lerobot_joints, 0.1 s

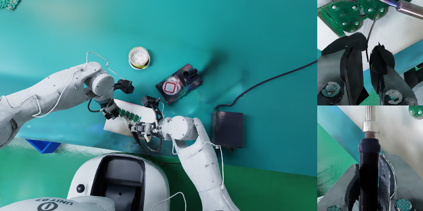R joints -70 -50 56 -93 1 8 67, 322 -89 54, -5 77 -64, 8 -64 -77, 14. L joints 14 -89 11 -47 -14 5 -75, 366 5 31, -37 -12 -92, -53 -79 31, 2. Camera 275 -190 945, 17 2 -99, 12 -99 0
{"right_j1.pos": -69.8, "right_j2.pos": -50.2, "right_j3.pos": 56.3, "right_j4.pos": -92.9, "right_j5.pos": 1.2, "right_j6.pos": 8.3, "right_j7.pos": 66.8, "right_grip.pos": 12, "left_j1.pos": 14.3, "left_j2.pos": -89.1, "left_j3.pos": 11.2, "left_j4.pos": -47.0, "left_j5.pos": -14.5, "left_j6.pos": 4.7, "left_j7.pos": -75.0, "left_grip.pos": 2}

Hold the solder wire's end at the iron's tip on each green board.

{"right_j1.pos": -69.4, "right_j2.pos": -50.2, "right_j3.pos": 56.4, "right_j4.pos": -93.8, "right_j5.pos": 1.4, "right_j6.pos": 9.4, "right_j7.pos": 67.3, "right_grip.pos": 0, "left_j1.pos": 13.8, "left_j2.pos": -88.5, "left_j3.pos": 11.1, "left_j4.pos": -48.1, "left_j5.pos": -14.8, "left_j6.pos": 5.5, "left_j7.pos": -75.2, "left_grip.pos": 0}
